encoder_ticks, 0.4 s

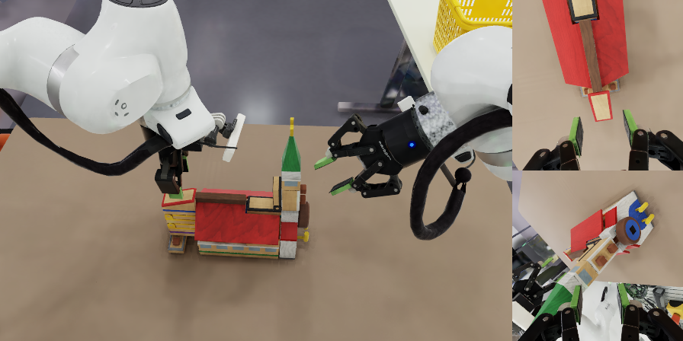R joints 8 -17 7 -137 56 121 19, 440 -134 235, 1 72 -70, -55 -57 -60, 46. L joints -73 -4 40 -118 3 116 58, 457 123 187, 0 0 -100, -100 2 0, 52. Camera 12 -32 778, 62 3 -78, 4 -100 0
2138,1857,2123,493,2687,3424,2266,46,1218,2004,2504,705,2083,3363,2710,52

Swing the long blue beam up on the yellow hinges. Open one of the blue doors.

2121,1860,2154,494,2647,3442,2486,46,1215,2015,2502,704,2075,3373,2708,52
